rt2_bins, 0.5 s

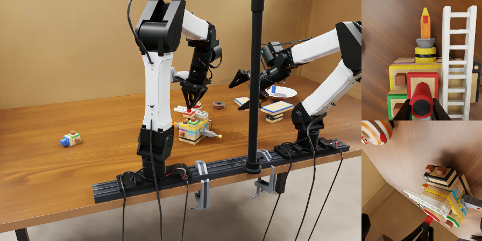R 238 -120 134, 44 66 -60, -81 0 -59, 96. L 233 56 129, 19 14 -97, 61 -79 1, 18. Camera -722 420 517, 87 -30 -40, -33 -95 -1

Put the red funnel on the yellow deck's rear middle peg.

0 128 128 128 128 128 128 0 128 128 128 128 128 128 255
